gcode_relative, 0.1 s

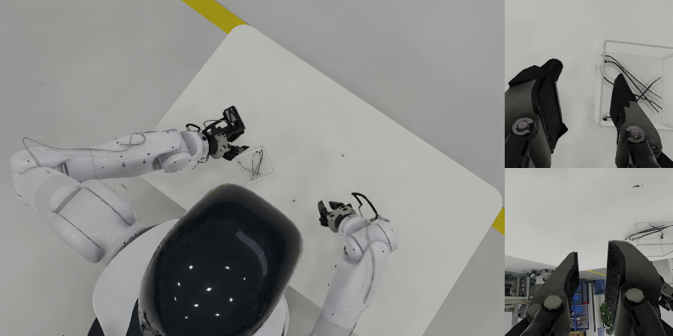R 366 -102 109, 19 48 -86, -90 43 4, 20. L 368 202 97, 63 -41 -66, -44 -89 13, 32. Camera 120 -34 1454, 15 12 -98, 61 -79 0

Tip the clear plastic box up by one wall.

T1 G91 G1 X-2.0 Y2.6 Z-2.6 A0.6 B1.2 C0.0 S11.3
T2 G91 G1 X-1.8 Y-1.7 Z-2.8 A1.5 B0.1 C-0.8 S24.3
